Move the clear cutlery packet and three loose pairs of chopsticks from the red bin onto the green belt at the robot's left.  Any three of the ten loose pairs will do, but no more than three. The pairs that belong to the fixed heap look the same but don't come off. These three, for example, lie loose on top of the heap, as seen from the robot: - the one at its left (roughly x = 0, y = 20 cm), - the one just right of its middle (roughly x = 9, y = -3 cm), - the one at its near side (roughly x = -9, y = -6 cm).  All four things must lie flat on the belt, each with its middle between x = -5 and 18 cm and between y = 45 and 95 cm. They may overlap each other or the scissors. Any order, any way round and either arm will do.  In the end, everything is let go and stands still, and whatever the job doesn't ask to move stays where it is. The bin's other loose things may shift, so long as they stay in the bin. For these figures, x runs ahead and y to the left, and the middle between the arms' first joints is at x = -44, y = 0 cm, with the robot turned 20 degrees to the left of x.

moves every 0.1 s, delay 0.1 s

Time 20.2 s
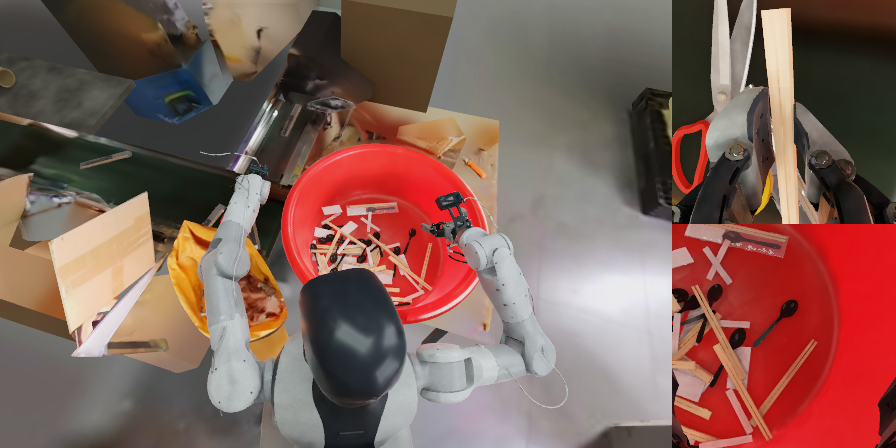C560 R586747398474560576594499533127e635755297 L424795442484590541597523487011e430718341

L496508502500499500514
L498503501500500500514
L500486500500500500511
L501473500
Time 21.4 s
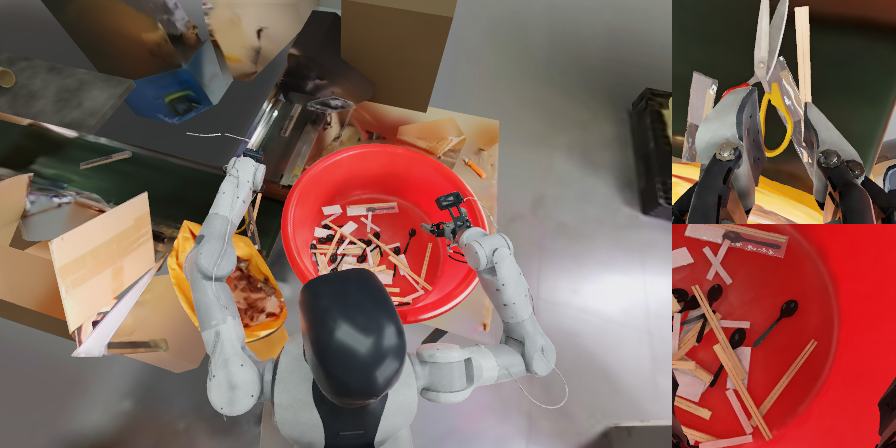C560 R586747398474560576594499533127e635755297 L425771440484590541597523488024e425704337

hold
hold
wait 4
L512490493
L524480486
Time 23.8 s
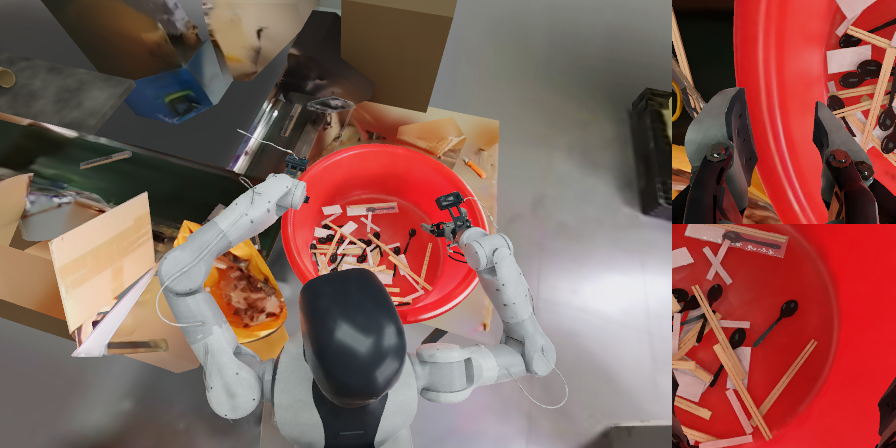C560 R586747398474560576594499533127e635755297 L471749416503586551597511477036e417688326

L521515486502503497500
L521516487502503497500
L520518487501503497500
L519520488501503497500
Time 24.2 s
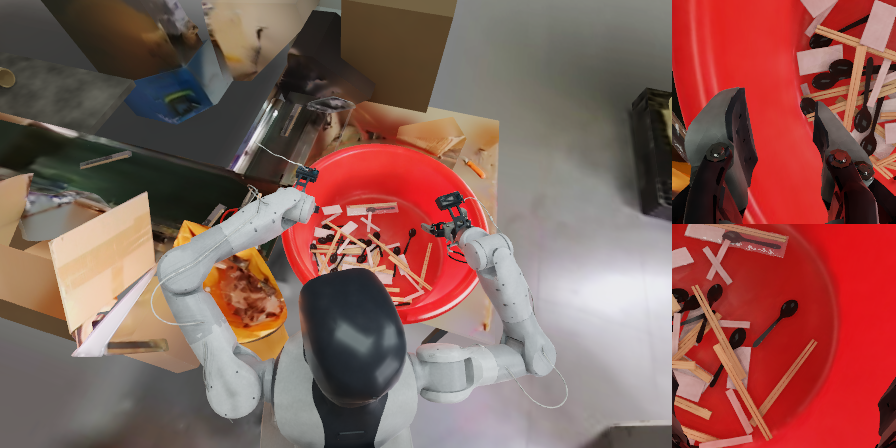C560 R586747398474560576594499533127e635755297 L480755411508584554596507474036e416691327

L517522489502503497500
L517523489502503497500
L516523489501503497500
L515524490501503497500
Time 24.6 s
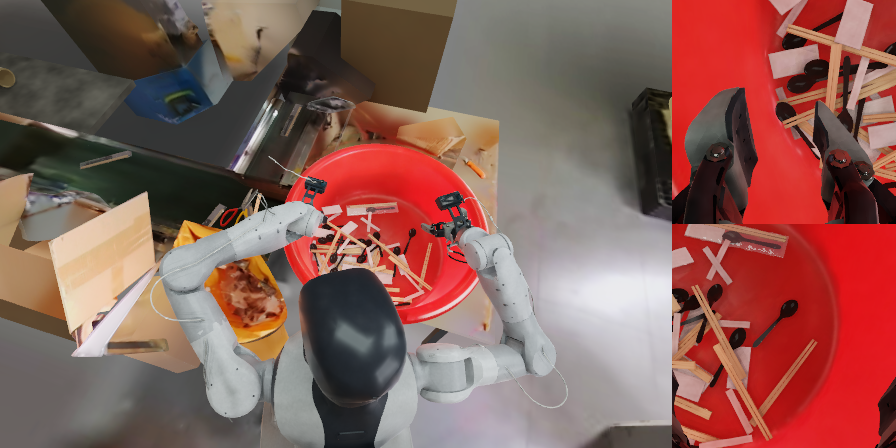C560 R586747398474560576594499533127e635755297 L487763407514582556595504470036e415696329

L514525490502503497500e496520507
L514525490502503497500
L509516493
L507513494
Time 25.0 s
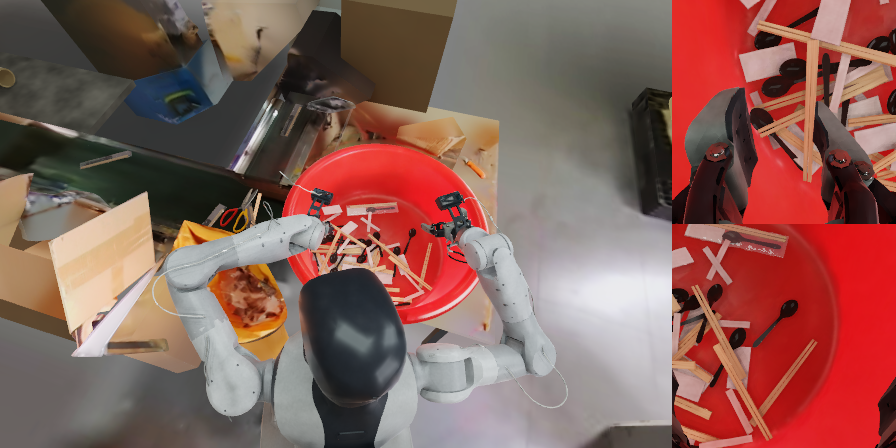C560 R586747398474560576594499533127e635755297 L493772404520580557594501467036e414702332

L509512496501501499500
L510515493
L505509496
L505507497
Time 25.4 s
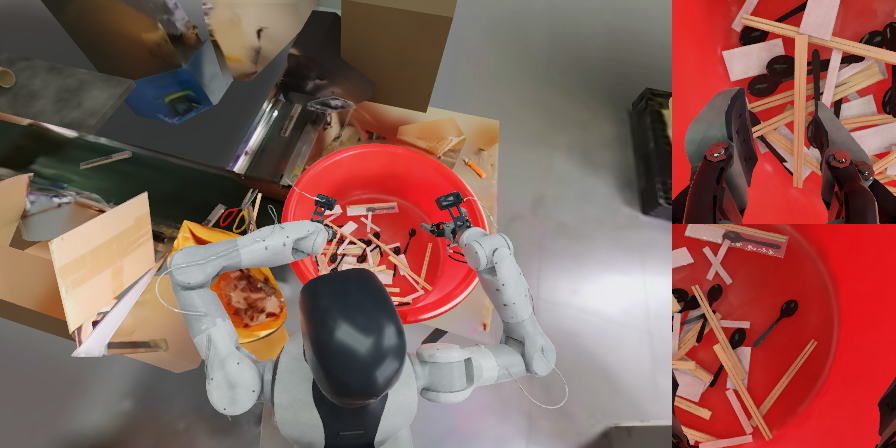C560 R586747398474560576594499533127e635755297 L496777402521579557594500466036e415705333

L505506498
L505507497
L505506497
L505506497e504496501
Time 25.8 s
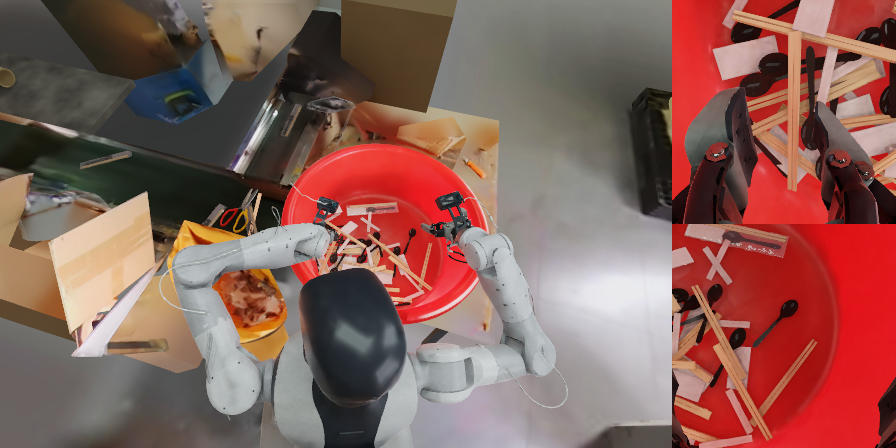C560 R586747398474560576594499533127e635755297 L498780401521579557594500466036e416707334

L505506497e505495501
L503505498
L501503498
hold
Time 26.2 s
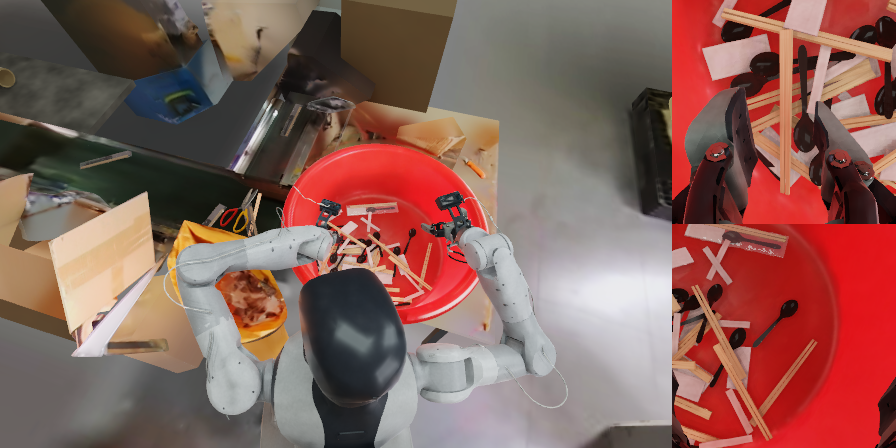C560 R586747398474560576594499533127e635755297 L500781400521579558594500466036e418706335

hold
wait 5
L499510501497501501500
L499520501493501502500
L498526501490500503500
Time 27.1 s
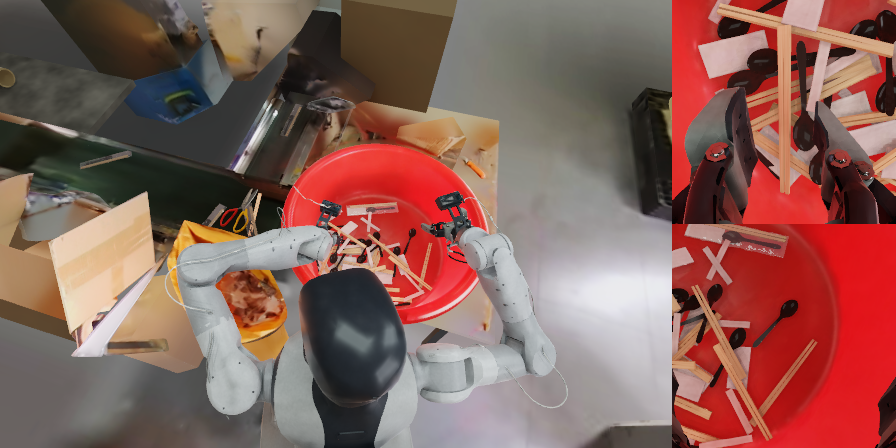C560 R586747398474560576594499533127e635755297 L500784400521581555593499464036e419707335

L498527501489500504500
L498527502489501504494
L498527502488501504494
L498527503488500504494
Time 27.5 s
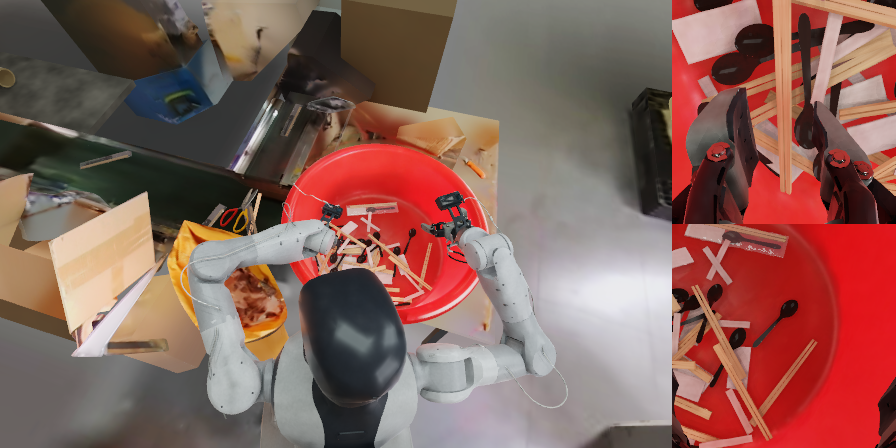C560 R586747398474560576594499533127e635755297 L499795400518590541593498463033e425709338

L499526503489500504500
L499525502489500504500
L499524502489500504500
L499521503490500504500
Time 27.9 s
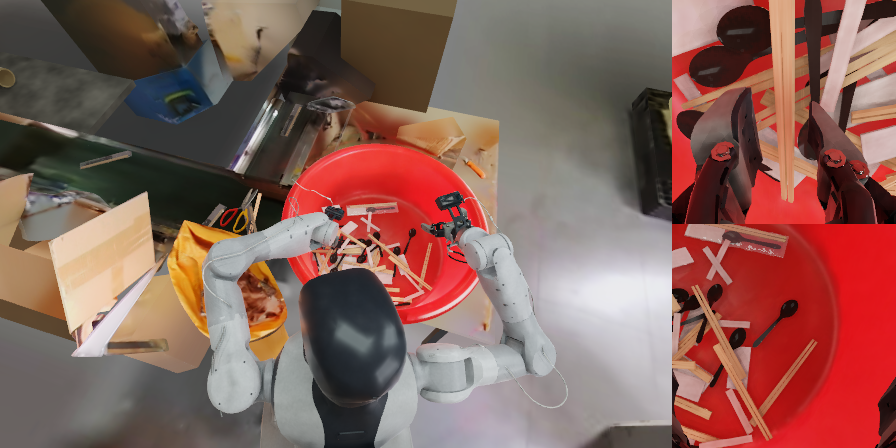C560 R586747398474560576594499533127e635755297 L499805400513596525593497463029e433713341

L499518503491500503500
L500513502495500502500
L500509502
L500505501500500500471e499507500
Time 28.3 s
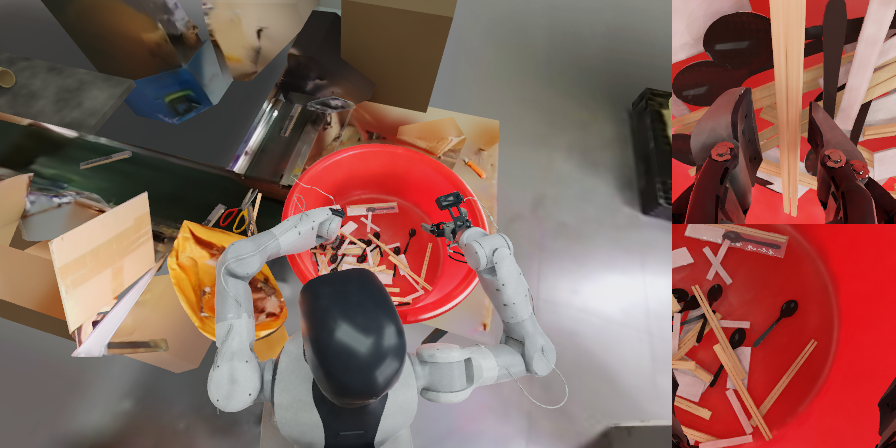C560 R586747398474560576594499533127e635755297 L499812400510598515593496463029e439718343

L500502501500500500471e497505500
L500499500500500500483
L499499501500500500489
L498488501500500500489
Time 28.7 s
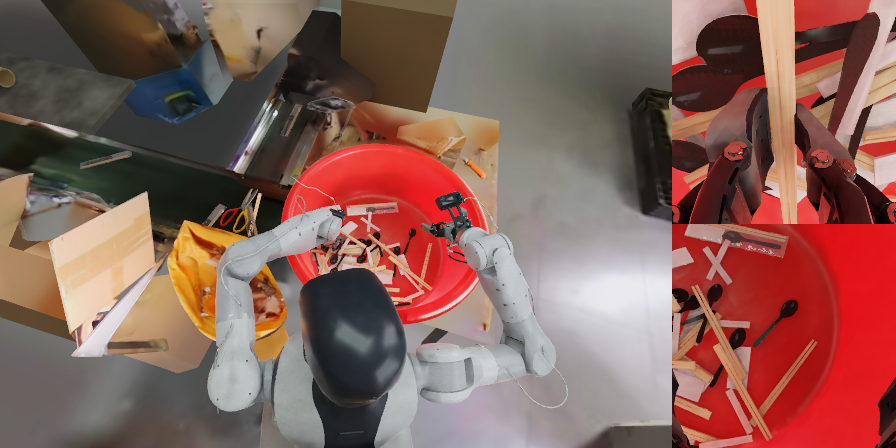C560 R586747398474560576594499533127e635755297 L499813400510598515593496463012e439719343

L498476501500500500489
L497460504
L495451505
L488446509
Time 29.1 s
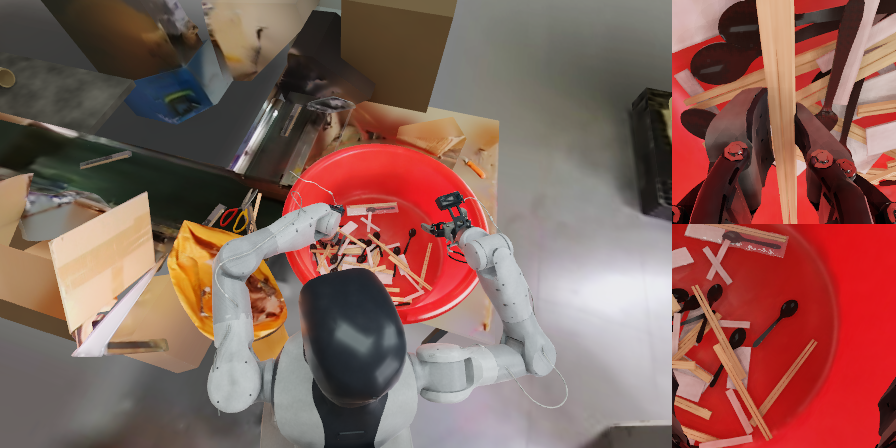C560 R586747398474560576594499533127e635755297 L497802400510599514593496463012e437714342

L484445510e484480493
L489466508e489491496
L499487503
hold
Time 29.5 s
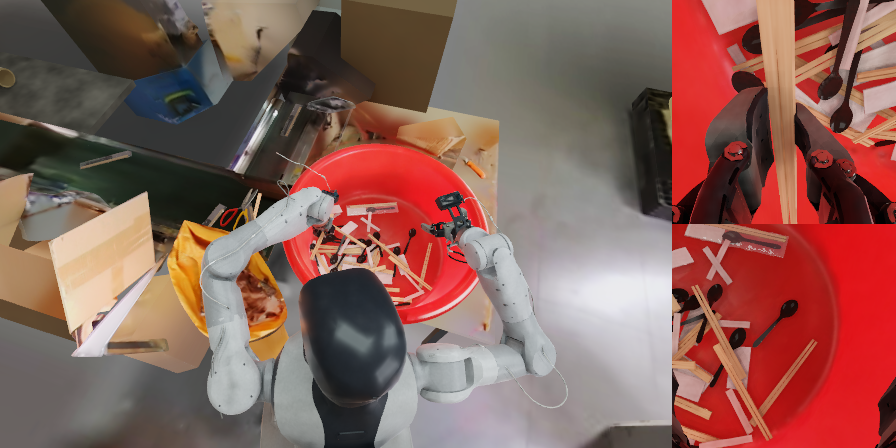C560 R586747398474560576594499533127e635755297 L492786403510598515593496463012e433706340

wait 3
L500480501
L499460501501499501490
L496444506503498501490
L492440508503498501490
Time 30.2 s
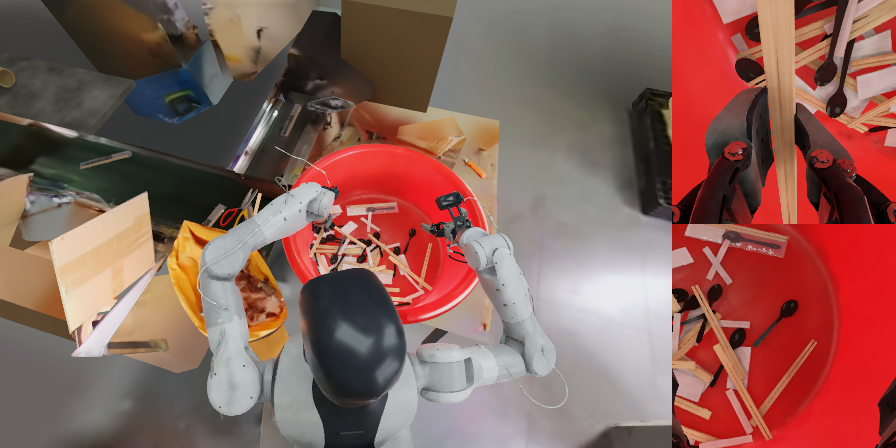C560 R586747398474560576594499533127e635755297 L492777402509599514593497463012e433702339

L484440512503498501490
L479443515503497501490
L473454518502497501490
L469462519502497502490
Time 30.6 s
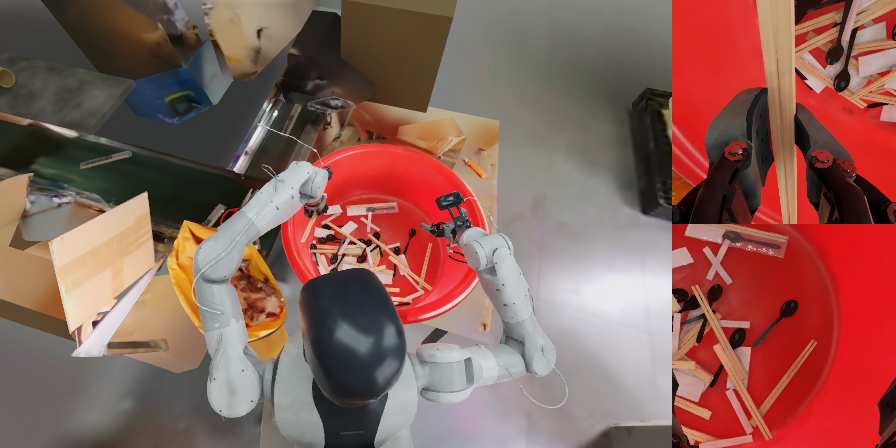C560 R586747398474560576594499533127e635755297 L485755406506598517594500466012e433693335

L469476518503497502490
L472485517503497502490
L472493515502497502490e502493496
L472496515502497502490e502493497
